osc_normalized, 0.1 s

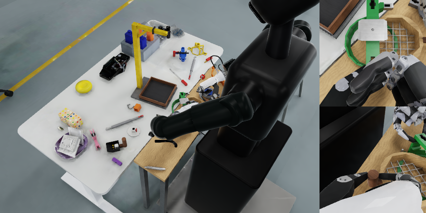R 238 -84 53, -46 73 -50, 84 54 1, 17, tips -15 125 191, -16 170 200, -26 128 150, -48 134 143, -69 139 137. L 277 48 53, 37 -34 -87, -67 -75 0, 21, tips 57 134 191, 60 178 201, 60 135 146, 80 139 136, 101 145 128. Camera -145 775 1143, 40 -48 -78, -77 -64 0

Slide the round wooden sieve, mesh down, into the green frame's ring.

[0.006, 0.006, -0.007, 0.000, 0.000, 0.000, 1.00, 0.000, 0.000, 0.000, 0.000, 0.000, 0.000, 0.000, 0.000, 0.000, 0.000, 0.000, 0.000, 0.000, 0.000, 0.000, 0.000, 0.000, 0.000, 0.000, 0.000, 0.000, 1.00, 0.000, 0.000, 0.000, 0.000, 0.000, 0.000, 0.000, 0.000, 0.000, 0.000, 0.000, 0.000, 0.000, 0.000, 0.000]
